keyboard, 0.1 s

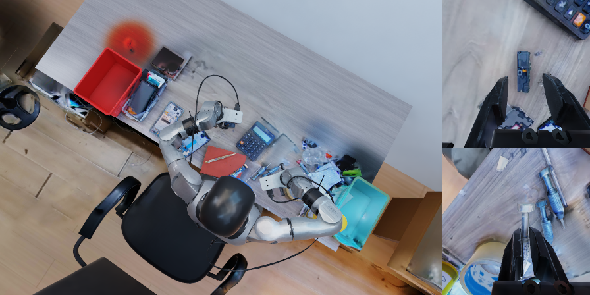R 210 1158 42, -20 98 -6, -24 1 97, 8. L 21 1177 283, 34 94 -6, -15 0 -99, 39. Camera 1218, 0 99 15, 100 0 0

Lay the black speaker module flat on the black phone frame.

R> x7 L> f6
